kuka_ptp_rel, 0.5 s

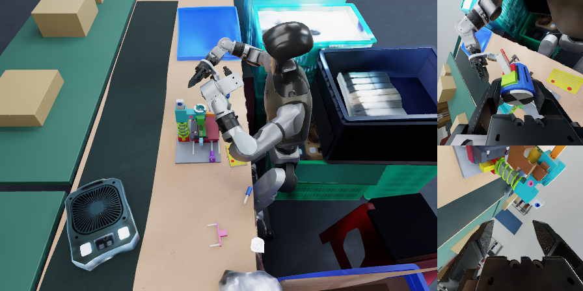R joints -23 -59 -13 8 -87 -65 -24, 320 -179 179, 60 75 -28, -36 57 74, 65. L joints -87 54 -44 -11 -34 4 -81, 209 -20 263, -21 -69 -70, -49 69 -53, 46. Camera 260 737 948, -3 -61 -79, -100 5 0

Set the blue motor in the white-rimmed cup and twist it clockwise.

R: PTP_REL {A1 0.11, A2 0.08, A3 -0.33, A4 -0.18, A5 0.01, A6 -0.13, A7 0.07}
R: GRIP(66.3)
L: PTP_REL {A1 -15.26, A2 -3.91, A3 -11.34, A4 9.10, A5 2.54, A6 -2.23, A7 -4.78}
L: GRIP(0.0)
